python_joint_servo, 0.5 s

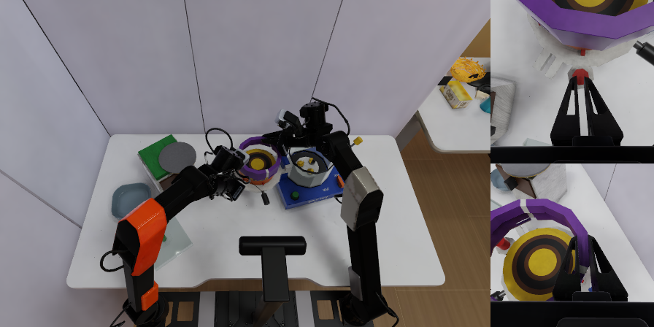R joints 21 128 -134 39 42 -28, 461 -32 226, 30 85 -44, 94 -34 -1, 12. L joints -43 104 -101 46 7 2, 331 63 174, 46 -32 -83, -64 -77 -6, 8. Camera -81 49 943, 53 -2 -85, -1 -100 2
right.servo_j([0.366, 2.240, -2.336, 0.688, 0.730, -0.481])
right.gripper.move(0.012)
left.servo_j([-0.751, 1.821, -1.763, 0.810, 0.115, 0.028])
left.gripper.move(0.008)

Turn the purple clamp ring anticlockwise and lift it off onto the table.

right.servo_j([0.308, 1.894, -1.767, 0.466, 0.765, -0.499])
right.gripper.move(0.000)
left.servo_j([-0.876, 1.710, -1.512, 0.508, 0.365, 0.275])
left.gripper.move(0.006)
